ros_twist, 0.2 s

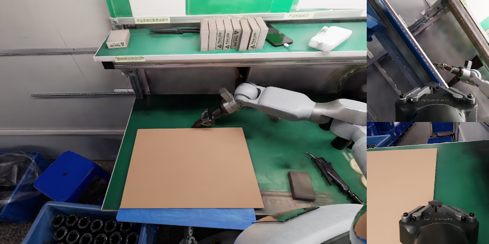R 575 12 12, 10 81 -58, 97 -21 -12, 0. L 198 157 0, 95 -32 0, -18 -54 82, 0. Camera 72 191 707, 61 -16 -77, -30 -95 -3

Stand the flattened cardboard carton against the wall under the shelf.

right_twist: {linear: {x: 0.000, y: 0.000, z: 0.000}, angular: {x: 0.00, y: 0.01, z: 0.01}}
right_gripper: {position: 0.000}
left_twist: {linear: {x: -0.023, y: 0.007, z: -0.030}, angular: {x: -0.30, y: 0.09, z: 0.00}}
left_gripper: {position: 0.000}
